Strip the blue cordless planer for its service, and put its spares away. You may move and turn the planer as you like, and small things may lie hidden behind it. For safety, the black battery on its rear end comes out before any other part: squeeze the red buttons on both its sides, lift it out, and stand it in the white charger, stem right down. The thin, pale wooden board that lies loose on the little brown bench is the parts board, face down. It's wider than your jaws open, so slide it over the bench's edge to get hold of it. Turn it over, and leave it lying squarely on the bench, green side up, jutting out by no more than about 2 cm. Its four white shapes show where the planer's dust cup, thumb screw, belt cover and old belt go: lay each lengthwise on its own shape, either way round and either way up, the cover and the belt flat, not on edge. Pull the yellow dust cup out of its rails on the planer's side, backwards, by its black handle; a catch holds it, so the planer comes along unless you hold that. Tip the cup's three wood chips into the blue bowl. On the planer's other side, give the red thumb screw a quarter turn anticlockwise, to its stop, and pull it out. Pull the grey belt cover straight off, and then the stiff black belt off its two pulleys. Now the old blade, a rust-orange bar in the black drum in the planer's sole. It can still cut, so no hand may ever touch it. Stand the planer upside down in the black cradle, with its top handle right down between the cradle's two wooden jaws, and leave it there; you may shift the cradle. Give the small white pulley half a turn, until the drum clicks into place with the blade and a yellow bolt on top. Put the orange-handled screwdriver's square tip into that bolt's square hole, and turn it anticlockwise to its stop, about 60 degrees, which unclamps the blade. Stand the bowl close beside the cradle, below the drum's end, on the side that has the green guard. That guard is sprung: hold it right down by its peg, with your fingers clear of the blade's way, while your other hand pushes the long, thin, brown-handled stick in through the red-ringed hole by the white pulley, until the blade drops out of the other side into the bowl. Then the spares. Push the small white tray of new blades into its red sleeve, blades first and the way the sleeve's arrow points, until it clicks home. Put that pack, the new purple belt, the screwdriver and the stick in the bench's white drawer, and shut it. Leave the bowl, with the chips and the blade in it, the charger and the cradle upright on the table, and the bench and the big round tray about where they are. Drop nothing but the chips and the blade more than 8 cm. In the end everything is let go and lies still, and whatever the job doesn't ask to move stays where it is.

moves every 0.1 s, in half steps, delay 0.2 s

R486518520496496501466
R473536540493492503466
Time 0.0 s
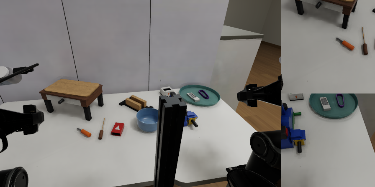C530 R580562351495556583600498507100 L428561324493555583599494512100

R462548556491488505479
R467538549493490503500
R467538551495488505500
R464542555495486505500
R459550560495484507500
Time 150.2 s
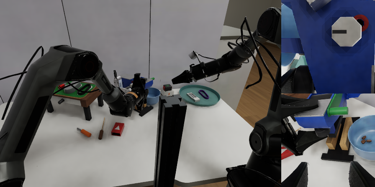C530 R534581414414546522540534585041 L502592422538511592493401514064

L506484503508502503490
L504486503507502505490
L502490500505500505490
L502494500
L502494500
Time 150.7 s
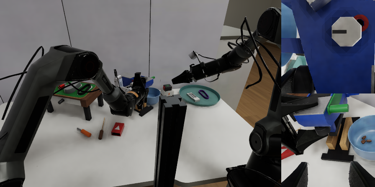C530 R534581414414546522540534585041 L503591422538509592493401513064

L502496500
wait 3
L498508500498500498490
L496518499
L496522499
L496526499
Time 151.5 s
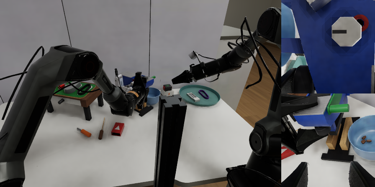C530 R534581414414546522540534585041 L503590422538508592495401511064

L498526500
L498522500
L498520500
L498520500
L500520500
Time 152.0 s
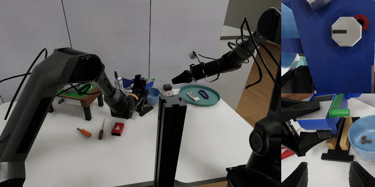C530 R534581414414546522540534585041 L503593422538508592495401511064

L500520500
L500524500
L500528500
L500530500
L500532500
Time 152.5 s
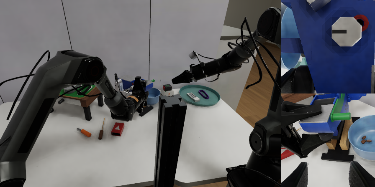C530 R534581414414546522540534585041 L503595422538508592494401511064

L500530500
L498528500
L498524498
L500518498
L500514498
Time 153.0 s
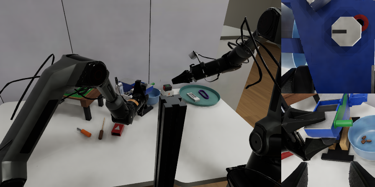C530 R534581414414546522540534585041 L503599422538508592494401511064

L500512500
L498510500
L500510498
L498508498
L498506500
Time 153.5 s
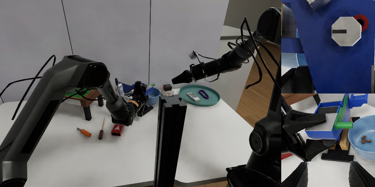C530 R534581414414546522540534585041 L503601422538508592494401511064

hold
hold
hold
hold
L498504500496500499516
L498510498496500499516
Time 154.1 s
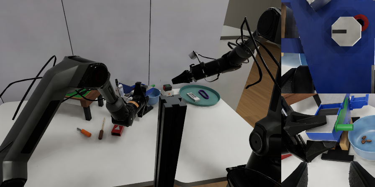C530 R534581414414546522540534585041 L503601422539509592494401512064

L498510498496500499533
L498518498492500501521
L498522498490500500511
L496524497490498500500
L496524499490498500500
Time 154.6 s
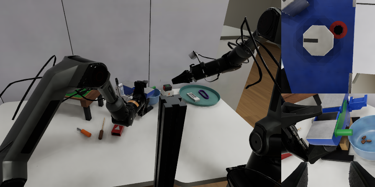C530 R534581414414546522540534585041 L504599422539505592494401509099

L496524499489498502500
L487522480485498504500
L480518462483498503500
L474512449483498503500
L474510441483500503500
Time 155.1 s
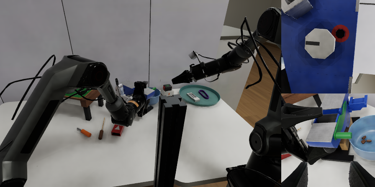C530 R534581414414546522540534585041 L503600421539509592495401512099

L479508448487502504500
L481510456489502504500
L472510477495514507460
L463508492498526510460
L455510502500534512460
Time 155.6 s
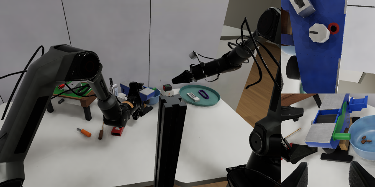C530 R534581414414546522540534585041 L498598413539514591497402517092

L455514502500534510464
L466520496498530510476
L475524492497524508491
L479526490495518507500
L484526489495516505500
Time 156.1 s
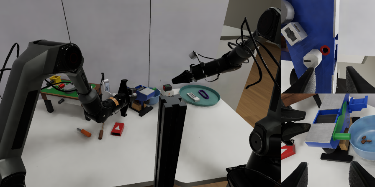C530 R534581414414546522540534585041 L490597415556514582505401513030

L483528491495514505500
L481528493495512503500
L481530493495512503500
L485530493493510503500
L491530494493506503500
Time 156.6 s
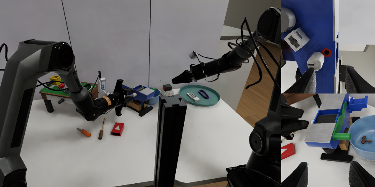C530 R534581414414546522540534585041 L487597414564514576509401511030

L497528495493502503500
L497526495491500503500
L497526495491500503500
L497528495491500503500
L497526495493500503500
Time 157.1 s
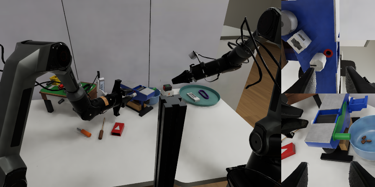C530 R534581414414546522540534585041 L486597414566514574510401510030

L496520497494500501500
L498512498
L498506498
hold
hold
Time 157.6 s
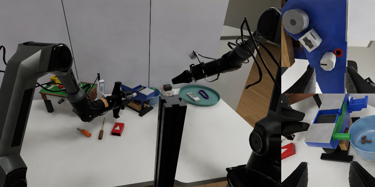C530 R534581414414546522540534585041 L486600414566516573510401513030

hold
L507504507
L512504514500500502500
L515504521
L513500517
L516498513
L518498511502504500500
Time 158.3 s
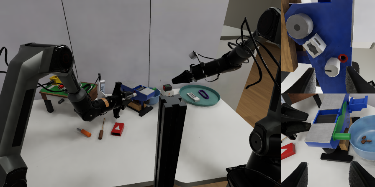C530 R534581414414546522540534585041 L486601415566518573511402514030

L520500514
L520500514
L520500512
L517498507
L515496505
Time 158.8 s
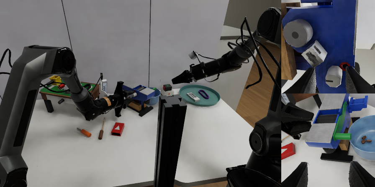C530 R534581414414546522540534585041 L487602418566518573511402514030

L516494501
L516494501
L514494500
L512494500
L508498499
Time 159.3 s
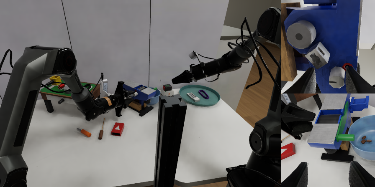C530 R534581414414546522540534585041 L488602419566518573512402513030

L506498499
L506498499
L504498499
L504498499
hold
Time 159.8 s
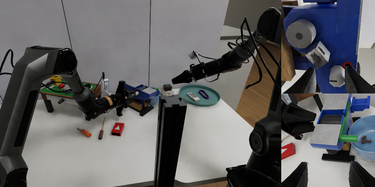C530 R534581414414546522540534585041 L489602419566518573512402513030

hold
L502500498500502500495
L500500500500500500495
L489500502500498500492
L487500504500498500492
L489500502500498500492
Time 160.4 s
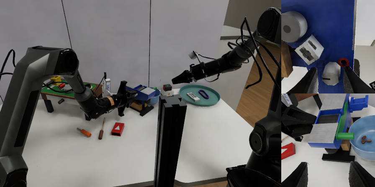C530 R534581414414546522540534585041 L491602419568517572512402513026

L491500503500498500492
L491502503498498500492
L492502501500500500495
L494502501500500500495
L494502501500498500506
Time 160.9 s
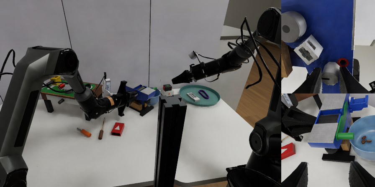C530 R534581414414546522540534585041 L491602419568517572512401513017

L496502501
L496502501
L496502501
L496502501
L496502501
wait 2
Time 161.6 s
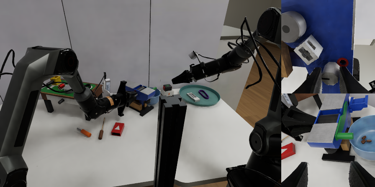C530 R534581414414546522540534585041 L491602419568517571512401512017

L498502502527506533500
L498500502558512565500
L498500502580518589500
L500500500590520599500
L500500500592522601500
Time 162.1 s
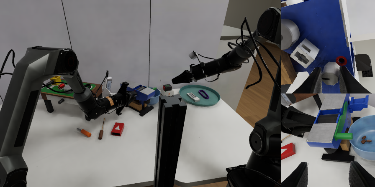C530 R534581414414546522540534585041 L490601419568517572530405494017

L502500500592522601500
L502500500592522601500
L502500500592522601500
L504500501592522601500
L504500501592522601500
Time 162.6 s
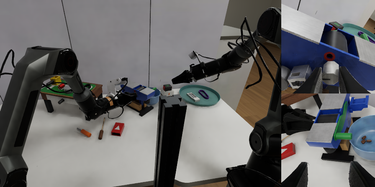C530 R534581414414546522540534585041 L490601418567518572573466441016

L504500501592524601500
L506500499592524601500
L509500497592524601500
L511500498592524603500
L511500496592524603500
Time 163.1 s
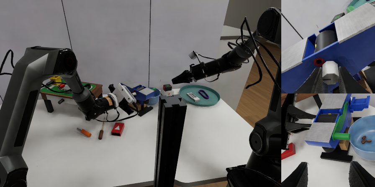C530 R534581414414546522540534585041 L490601418566518573559548435016

L513500496590524603500
L513502496561518569500
L513502496532512538500
L513502494510508514500
L513502494501506506500
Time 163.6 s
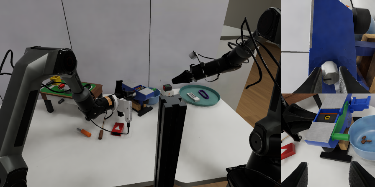C530 R534581414414546522540534585041 L490601418565517574499598478017

L513502496499506504500
L513502496499506504500
L511502496
L511502496
L507502497
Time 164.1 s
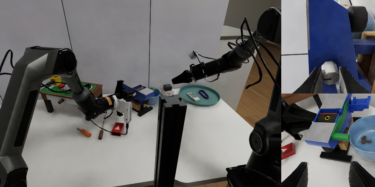C530 R534581414414546522540534585041 L490601418566517574494598483017

L507502497
L507502497
L504502499
L504502499
L504502499
